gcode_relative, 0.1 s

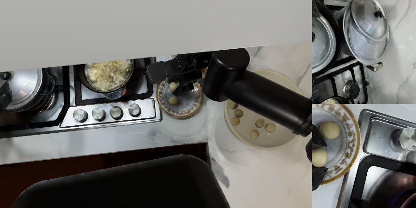R 376 -121 24, -5 20 -98, 97 26 0, 35. L 377 340 259, 79 -20 -57, -25 -97 0, 103. Camera 142 -36 874, 21 -2 -98, -10 -99 0

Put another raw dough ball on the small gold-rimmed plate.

T1 G91 G1 X-0.2 Y-1.5 Z6.1 A0.0 B0.0 C0.0 S37.7
